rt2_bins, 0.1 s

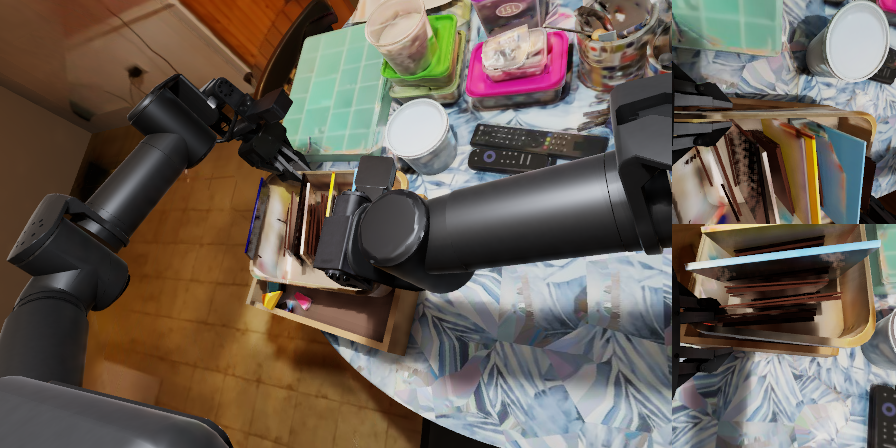R 294 128 132, 1 22 -97, -5 -97 -22, 29. L 482 335 135, -27 -28 -92, -96 9 25, 18. Camera 156 -173 743, 29 53 -79, 16 -85 -51

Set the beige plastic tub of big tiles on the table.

0 128 128 130 128 128 128 255 128 128 130 129 127 129 255
